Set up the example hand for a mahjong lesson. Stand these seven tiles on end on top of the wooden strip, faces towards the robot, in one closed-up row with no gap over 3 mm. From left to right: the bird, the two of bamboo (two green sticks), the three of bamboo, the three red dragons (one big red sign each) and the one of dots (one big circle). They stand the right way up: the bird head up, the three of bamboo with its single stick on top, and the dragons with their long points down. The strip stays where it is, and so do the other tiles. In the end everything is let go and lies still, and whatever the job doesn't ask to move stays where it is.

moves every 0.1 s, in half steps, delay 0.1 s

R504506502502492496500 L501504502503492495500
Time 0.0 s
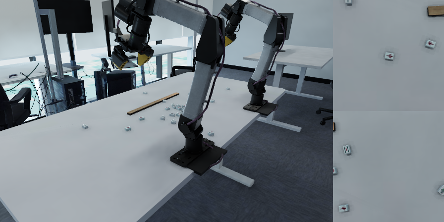C523 R579549604463588529565502576094 L466550471467590530565499576094

R507512505504484489500 L501508504505486488500
R517538514506474479500 L504522515508476478500
R529564523507466471500 L506536523511472470500
R528562521505472475500 L509532524511476473500
R530566524507472476460 L512538527511476473460
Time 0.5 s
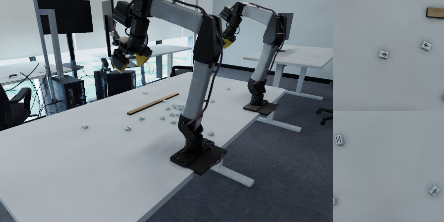C523 R583556606469591526555494583094 L466554473473592529555490583094

R529564528508470478460 L511540530510476474460
R535576530507468476470 L510546534511476473465
R525552521506474482489 L503534526509482480485
R523554522504474483494 L502534527509480482492
R526560525504472483500 L503538532508480481500
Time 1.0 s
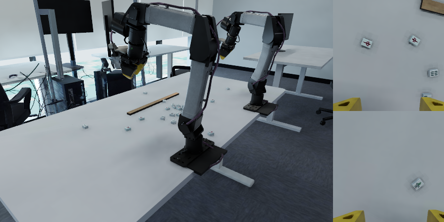C523 R588568611476594525541486590044 L467561477482594529542480589041

R536580528502472480500 L506550539508478475500
R528564521499478483500 L503540532506482479500
R523564522500474484500 L503540532506480479500
R526566525500472484500 L504542533506478479500
R536582525498470481500 L508552538507476476500
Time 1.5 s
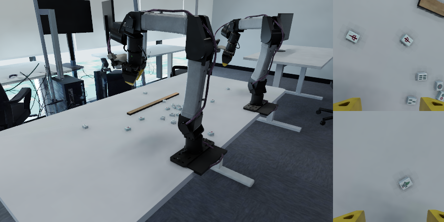C523 R594580616482596523528482594044 L468569483490595530529474592041

R528566518497476484500 L506544529505480481500
R525564518499474486500 L504542530503480479500
R527568520499470486500 L504544533503478479500
R533582522496468483500 L506554539501476476500
R527568514493474485500 L509546529501480479500
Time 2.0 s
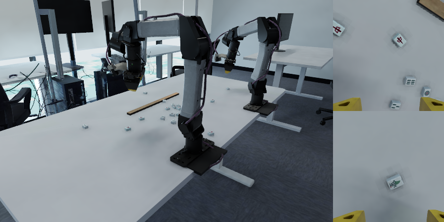C523 R599592620488597520514482597044 L468577487497595530515471595041

R526568512493470485500 L507548531501478479500
R527570514493466485500 L507552533499474477500
R530578511492466484500 L510558534500474474500
R527576504490464485500 L512570539496470470500
R518564500491462486500 L513574541496466467500
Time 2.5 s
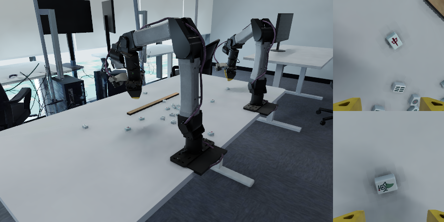C523 R604606625494599515497485599044 L469588493506596528498472596040

R513544497492470491500 L510556534496472473500
R511528491492480494500 L510558531494470471500
R510518487493488495500 L510554528494468474500
R509514482492492496500 L512550527492472475500
R509514480489496496500 L513546523492472475500
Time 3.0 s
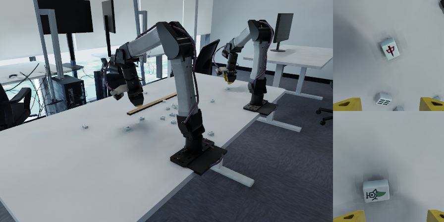C523 R605611628495599516482484597044 L469601500517595527475478594040

R511514478489498496500 L514542517492474478500
R511514478489498496500 L511536514493476479500
R509514480489498496500 L513532513492480481500
R508510481490498498500 L515528509493484482500
R506506485493500498500 L514524507493484482500
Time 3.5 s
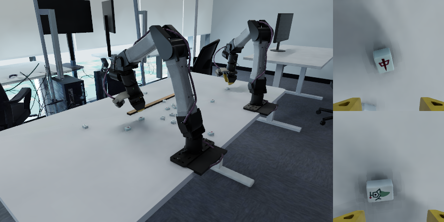C523 R605612626496599513481486597044 L469607503521594526462483591040

R502502490 L512520505494484484500
R501500494 L511520504493484485500
L511520504492484484500
L511516501493488485500
L511510501495492488500
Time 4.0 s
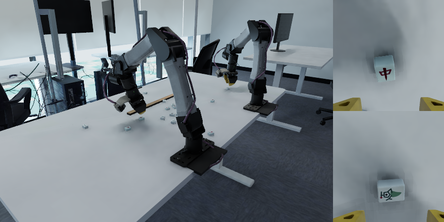C523 R606613625497599510481489598044 L470611504525593525453489588040

L510502502498494491500
L508500501498496494500
L508500501498498494500
L510500500498498494500
L510500500498500494500
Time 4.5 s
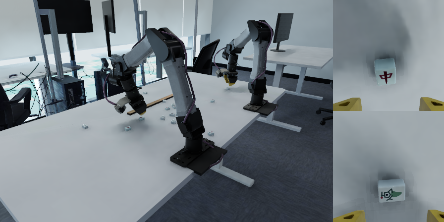C523 R606613625497599510481489598044 L470612504526593526451490586040

L509500498498500494500
L506500498
L505500496
hold
hold
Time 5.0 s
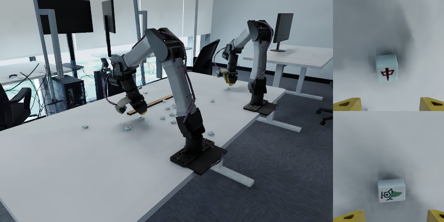C523 R606613625497599510481489598044 L471612504528593525451492587040

hold
hold
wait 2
R498512501496498498500 L497514503497500497500
R498524501492498499500 L495524504495500494500
R498528501490498498500 L497530503494500492500
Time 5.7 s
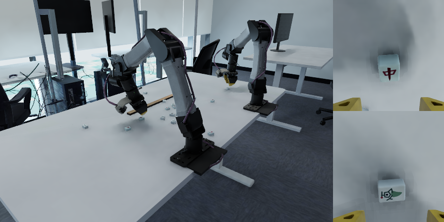C523 R606613624497599510481490598044 L470613505529593524450493587040

R498534501487498497500 L500528500492500494500
R495530504490498498500 L503520497495500494500
R495526507490498498500 L502516499
R495522509493498498500 L502518499496500495500
R496514511 L502514499
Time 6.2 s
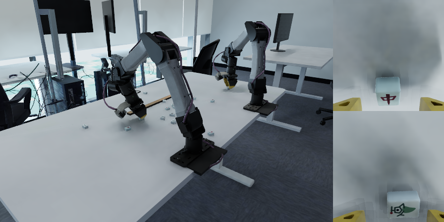C523 R606619623499600503481497598044 L470618505533592521450498587040

R496514511496500498500 L500514497
R496514511496500498500 L502512499496500498500
R496516511 L502510499
R498512510 L502510499
R496508511 L500506497
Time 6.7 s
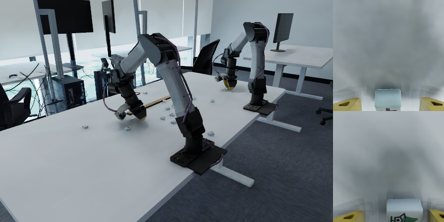C523 R607620623500600501481500598044 L470620505534592520450500587040

R496506511 L500504497
R496506511 L502504499
R496506511 L502504499
R496506508 L500504497
R497502505 L500504497
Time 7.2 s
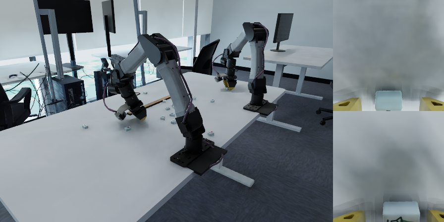C523 R606621624500600500481500598044 L470620505534592519450500587040

hold
hold
hold
hold
hold
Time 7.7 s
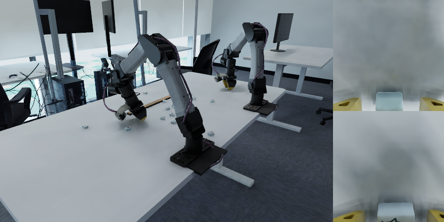C523 R606621624500600500481500598044 L470620505534592519450501587040

R500502500498498501465 L500502500500500500469
R500502500498500501465 L500502500500500500469
R500500500498500501483 L500502500500500500484
R500500497498500501489 L500500500500500500495
R500500497498500501489 L500500500500500500495
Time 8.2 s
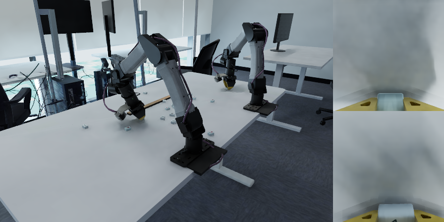C523 R606621625500600500481500598022 L470620505534592519450501587015

R500500497498500501488 L500500500500500500495
L500500500500500500504
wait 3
R497494497501498502490 L500492500501500502500
R497490497 L500482500505500503500
R497484497504498502490 L500464500508500506500
R499478498507498502490 L500446500512500511500
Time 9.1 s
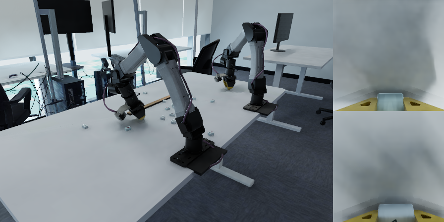C523 R606621625500600500481500598022 L470620504534592519450501587015

R499478498507524502490 L500442503512506518500
R499480498505550503490 L498444507512512524500
R500484497504588505490 L500452516510522534500
R502488496502616506490 L504460520509530539500
R502488496502636506490 L508462525510536544500
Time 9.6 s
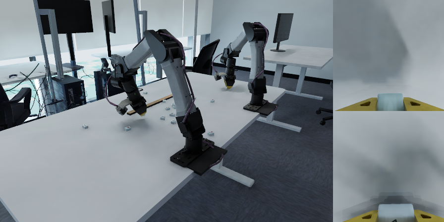C523 R605620625499600502512498599022 L473614506525595519457493590015

R502488496502648506490 L504460530511540545500
R502488496501652507490 L501460533513540547500
R502488496501656507490 L501462536513540547500
R502488496501640504490 L503462539513540547500
R500488497501622504490 L503460542514540548500
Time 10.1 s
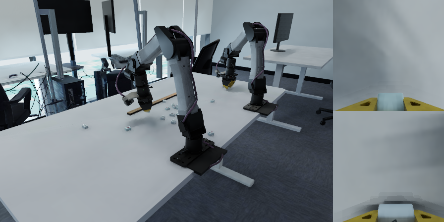C523 R605620624498600502578500562022 L478611510511598518480485597015

R503494500501584502490 L503460544515540550500
R504500502500552500490 L503458547515540550500
R504504502499530498490 L501456551518538550500
R504510502497516497490 L502456556519538552500
R504510502497510497490 L503456557519536552500
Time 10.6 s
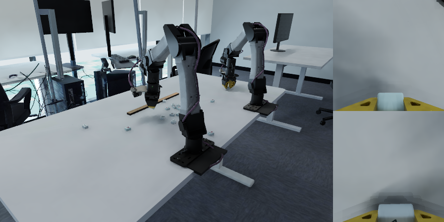C523 R604621624498600500597502525022 L485609518491597521513480597015

R503506503500506497490 L504452561522536552500
R502502506502506499490 L504450564525534552500
R502502506 L505448566526534554500
R504502505503504497517 L506444570527532555500
R502502506503504497517 L507442577530530555500
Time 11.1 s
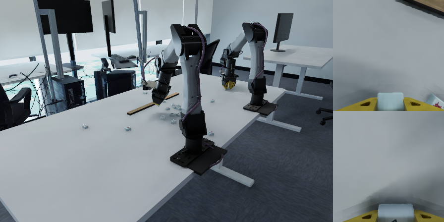C523 R604621624499600499597502523025 L491608527474591531540481590015

R504502505503502497513 L506440580533528556500
R504500505 L508438582535526554500
R501488504507500499500 L509436583536522556500
R501476504511500501500 L512438586537520558500
R501458504515500503500 L511444589537516558500
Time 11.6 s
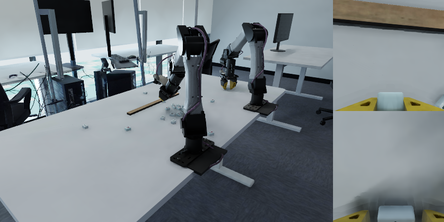C523 R604621624498600500598502522037 L499605539458577549562484577015

R503442503522500505500 L511452589537512558500
R501436502525500505500 L507456585537506558500
R502442499522500505500 L506454583540500558500
R502462499516478500500 L496452571540494552500
R505482496509456495500 L486452558541490547500
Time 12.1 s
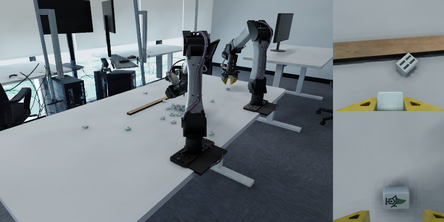C523 R604611625495599513597502522037 L505606552443554562572495570015

R505492493507432489500 L470468543530486533500
R504494492505420488500 L464482532521486522500
R503494495505420488500 L465492526511488514500
R503494495505438491500 L473480527513492510500
R503494495505436491500 L472474529515492509500
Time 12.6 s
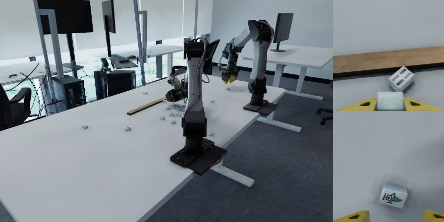C523 R604611625495599513582497557037 L502612556435545561569502572015

R503494495505434491500 L473474527514494507500
R503494495505434491500 L473478527512494505500
R502494493505438491500 L475480526512494505500
R502494493504454492500 L479476522512496505500
R503494495507434489500 L484470521512496505500
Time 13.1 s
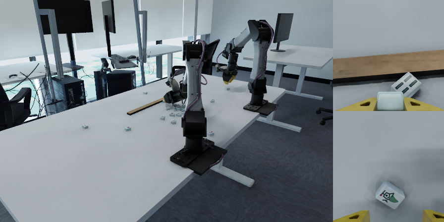C523 R604611625495599512558493581037 L500614558433545560568503574015

R505494493507410486500 L486466517512496505500
R505494493507402486500 L487464519514496504500
R503492495507404486500 L486466517512496505500
R501492494503428482500 L486466517512496505500
R499494493501448476500 L486470514512498505500
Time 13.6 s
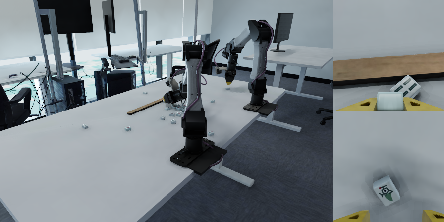C523 R605611625496599512514488598037 L499613559433543560567502574015

R499494496500462466500 L492478509508498504500
R499496496500468459500 L495488504
R505500496499470452500 L501496502
R512502495499472449500
R516500494499476452500
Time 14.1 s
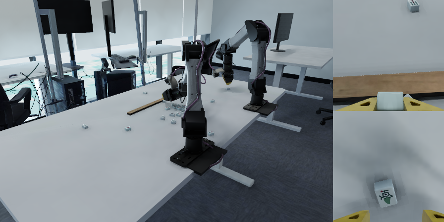C523 R603612625512598514493487599037 L498610560431540561566500575015

R517498496502478455500
R519494498502486467500
R516492497501490479500
R516490497499494486500
R510492497497494490500
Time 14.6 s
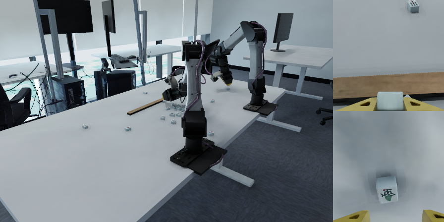C523 R604613625530594517482488598037 L498610560431540561566500575015

R507492496496494493500
R506494495496494493500
R506496495498496494500
R505496496
hold
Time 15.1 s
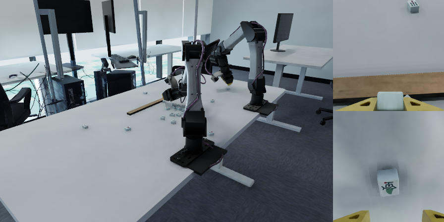C523 R605612625533593516480490597037 L498610560431540561566500575015

hold
hold
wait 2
L482500512503496500500
L465502526504492499500
L457508533504490499500
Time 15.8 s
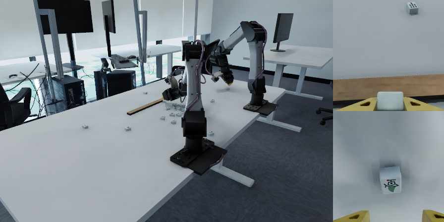C523 R606612624533593516479491597037 L497608563431538561566498575015

L452520527502490499500
L469534510494494499500
L486540501492496499500
L497540497492500499500
L499536496492500499500
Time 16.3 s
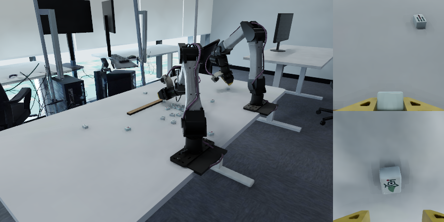C523 R606612624533593516479491597037 L491611567428537558562498578015

L499530496494500499500
L497526497
L499520498
L499516498
L499512498
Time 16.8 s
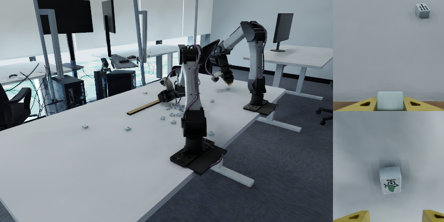C523 R606612624533593516479491597037 L491614566428539557562499578015

L499512498
L499512498497500500514
L499510498497500500510
L499506498499500498506
hold
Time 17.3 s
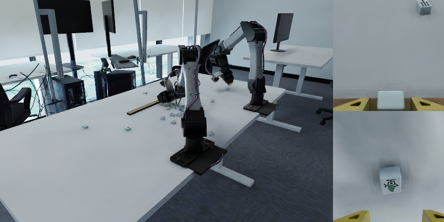C523 R606612624533593516479491597037 L491615566428539557562500578026

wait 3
L500490500503500500500
L500480500
L506464501506502501500
L510452497508502501500
L521434491511504501500
L530418483513506500500
L519418476503508500500
L511430475493510501500
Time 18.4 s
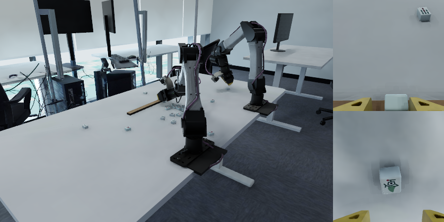C523 R606612624533593516479491597037 L491610564428538558563498578026

L486450457476512499500
L469468437460514499500
L463480437460510499500
L458484433462508498512
L461492431461508496512
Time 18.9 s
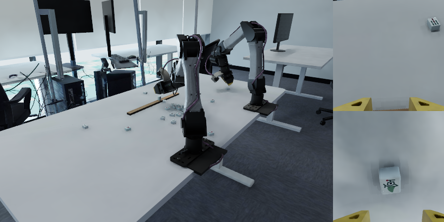C523 R606612625533593516479490597037 L485600557431546555565507576030

L458496423459508495507
L449494420461506493500
L448494418462504492500
L451494419464504491500
L474496441472506492500
